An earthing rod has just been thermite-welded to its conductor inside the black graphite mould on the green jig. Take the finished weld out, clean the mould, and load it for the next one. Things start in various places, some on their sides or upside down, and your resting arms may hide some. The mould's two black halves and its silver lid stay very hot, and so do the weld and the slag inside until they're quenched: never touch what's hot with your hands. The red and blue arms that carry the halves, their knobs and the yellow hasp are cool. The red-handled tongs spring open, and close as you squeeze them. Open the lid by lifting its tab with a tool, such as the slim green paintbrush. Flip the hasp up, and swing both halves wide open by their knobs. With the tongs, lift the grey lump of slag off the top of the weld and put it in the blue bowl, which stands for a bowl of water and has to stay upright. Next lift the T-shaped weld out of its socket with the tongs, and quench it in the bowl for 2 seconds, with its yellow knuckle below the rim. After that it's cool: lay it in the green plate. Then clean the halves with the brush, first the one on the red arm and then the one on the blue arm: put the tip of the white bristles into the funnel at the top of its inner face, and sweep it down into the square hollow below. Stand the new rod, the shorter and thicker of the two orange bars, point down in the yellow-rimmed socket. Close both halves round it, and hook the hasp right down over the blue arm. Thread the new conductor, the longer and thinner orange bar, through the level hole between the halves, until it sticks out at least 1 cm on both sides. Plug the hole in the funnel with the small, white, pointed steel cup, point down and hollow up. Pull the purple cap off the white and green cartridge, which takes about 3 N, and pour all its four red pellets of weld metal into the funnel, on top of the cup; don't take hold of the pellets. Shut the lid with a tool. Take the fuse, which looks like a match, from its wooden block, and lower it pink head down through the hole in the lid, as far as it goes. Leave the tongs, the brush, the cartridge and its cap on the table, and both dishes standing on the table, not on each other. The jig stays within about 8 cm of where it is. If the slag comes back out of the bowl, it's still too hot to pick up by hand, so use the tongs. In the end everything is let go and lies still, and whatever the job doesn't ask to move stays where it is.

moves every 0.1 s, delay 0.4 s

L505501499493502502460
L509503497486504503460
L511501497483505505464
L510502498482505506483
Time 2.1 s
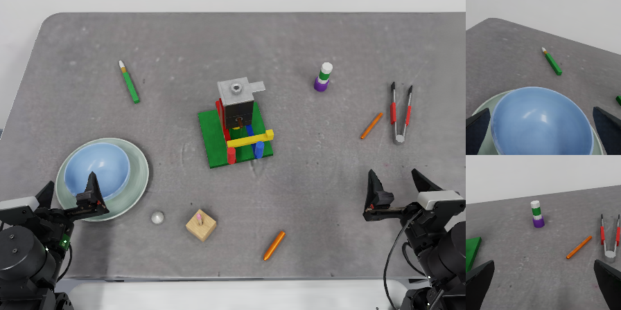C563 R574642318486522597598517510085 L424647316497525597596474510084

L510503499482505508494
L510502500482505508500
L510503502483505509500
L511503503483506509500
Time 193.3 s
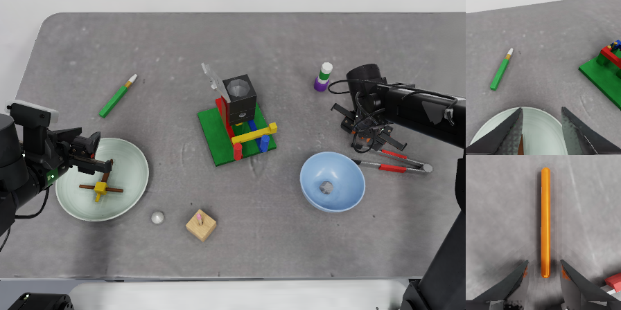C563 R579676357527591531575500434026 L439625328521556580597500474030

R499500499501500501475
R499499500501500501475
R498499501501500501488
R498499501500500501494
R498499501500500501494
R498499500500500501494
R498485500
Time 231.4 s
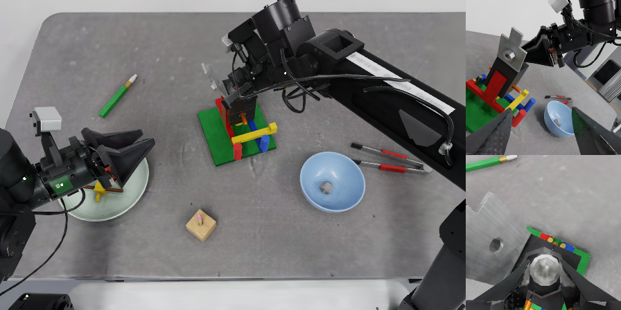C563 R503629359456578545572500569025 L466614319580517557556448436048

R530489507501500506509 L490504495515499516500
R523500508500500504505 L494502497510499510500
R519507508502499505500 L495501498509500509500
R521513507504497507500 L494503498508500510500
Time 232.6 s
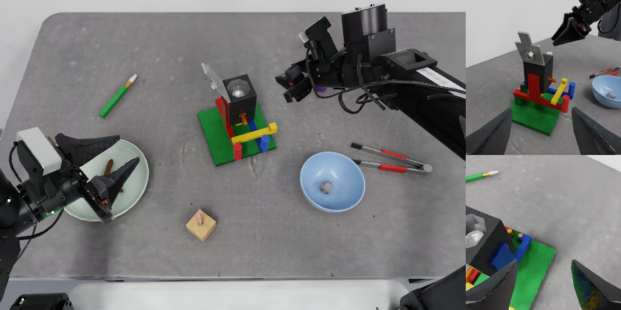C563 R527631366443564552571507570046 L459616316571522567569500428048

R514511510507500504500
R519515511508500505500
R527522514509501505500
R527520515509500506500
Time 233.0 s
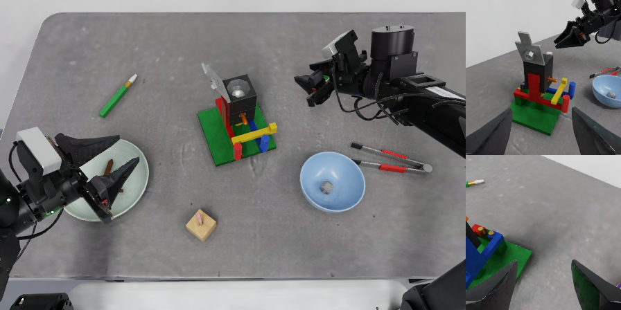C563 R538638372438553558571506570046 L459616316571522567569500427048

R525518515510500506500
R524519515510500506500
R523520517509499507500
R522521518509498507500
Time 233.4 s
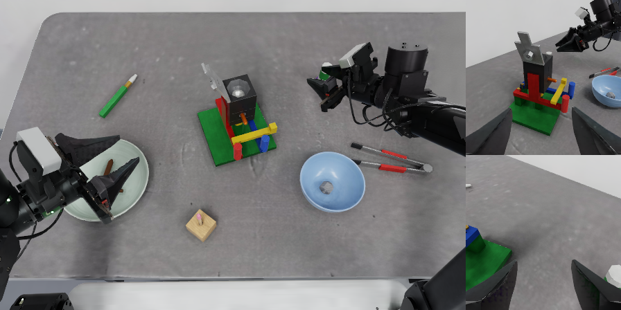C563 R546645377436543564572504569046 L459616316571522567569500427048

R520519517508498507500
R512511511505499505500
R506510510504499504500
R503513511503499503500
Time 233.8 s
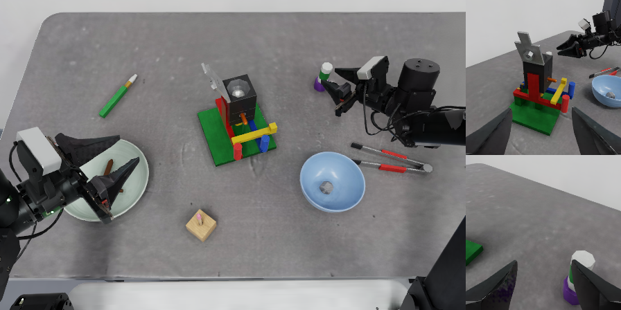C563 R556653383433530568572501570046 L459616316571522567569500427048

R504517509502499503500
R504514507501499503500
R502508504
R498506504
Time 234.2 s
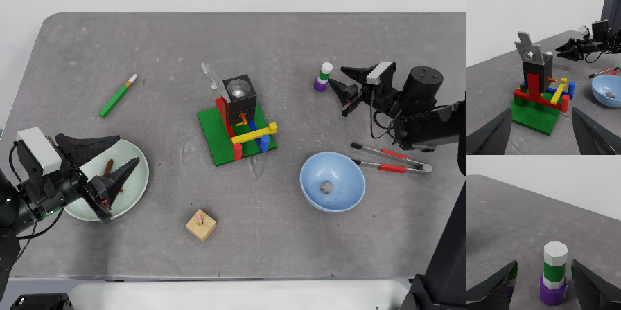C563 R561658388431521569571499571046 L459616316571522567569500427048

R494505505
R492506505
R493507505
R495508505
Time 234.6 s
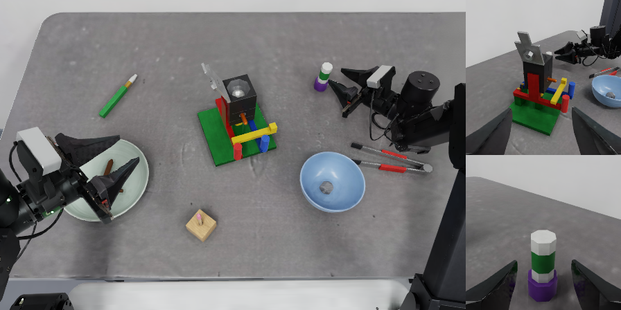C563 R563661391430517569570499571046 L459616316571522567569500427048

R495508506
R496508504
R498507501
R499507500497501501500
